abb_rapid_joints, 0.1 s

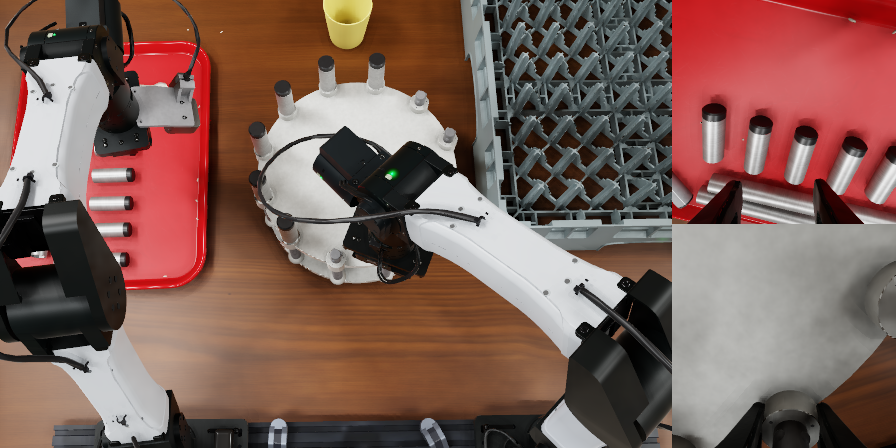R joints 43 102 80 -69 2 65, 234 -37 122, 0 -4 -100, -39 -92 3, 26. L joints 7 115 96 -63 -5 85, 410 312 120, 12 10 -99, -97 -19 -14, 35. Camera 27 36 915, 30 -1 -95, -1 -100 0
T_ROB_R: MoveAbsJ [43.3,101.6,80.0,-69.4,2.1,65.5], vmax, fine, tool0;
T_ROB_R: g_MoveTo 26.4;
T_ROB_L: MoveAbsJ [6.6,114.5,95.8,-63.3,-5.4,84.9], vmax, fine, tool0;
T_ROB_L: g_MoveTo 35.4;

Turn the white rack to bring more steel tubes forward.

T_ROB_R: MoveAbsJ [39.3,99.5,78.7,-69.1,1.1,42.1], vmax, fine, tool0;
T_ROB_R: g_MoveTo 13.7;
T_ROB_L: MoveAbsJ [6.0,103.9,87.4,-60.6,2.2,78.7], vmax, fine, tool0;
T_ROB_L: g_MoveTo 36.5;
